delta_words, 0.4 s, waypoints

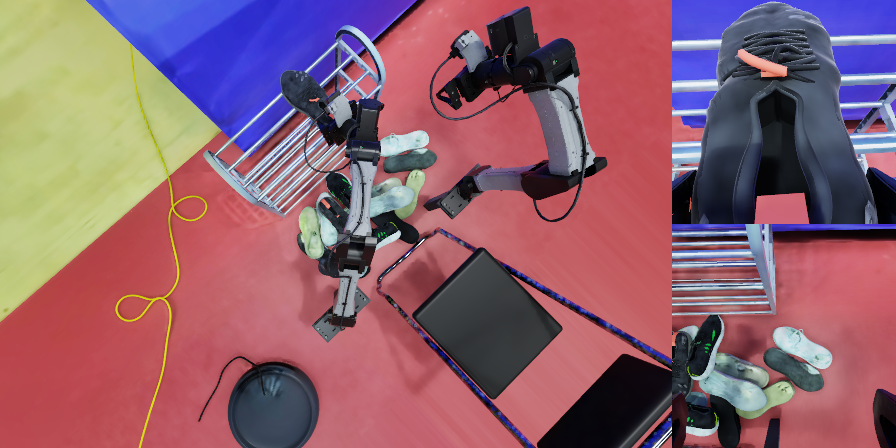R 304 711 409, -34 88 34, 72 0 70, 98. L -16 847 380, -55 55 63, 75 -1 66, 86. Camera 1432, 0 100 6, 100 0 0

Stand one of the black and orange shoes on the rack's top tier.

R right 0 L left 8 up 7 near 2 ccw 3 tipleft 2 close 35
